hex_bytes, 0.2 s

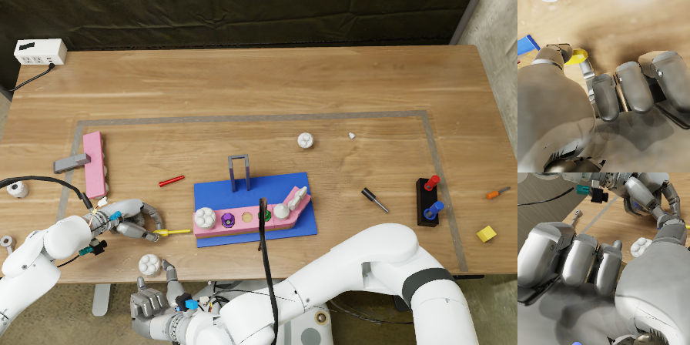R -234 910 182, -45 6 89, 79 -44 43, 58, tips -70 -130 229, -67 -200 230, -31 -146 129, -10 -149 126, 9 -156 117. L -248 1010 300, 55 76 -36, -15 51 84, 12, tips -46 154 214, -47 177 217, -20 149 122, 1 151 118, 20 157 110. Camera 1036, 0 91 42, 100 0 0

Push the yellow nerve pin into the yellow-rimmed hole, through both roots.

7FC7FC8028077FE7FE5CB8008008008008008008008008008008008008008008007DD805811800800800FFF800800800800800800800800800800800800800800800
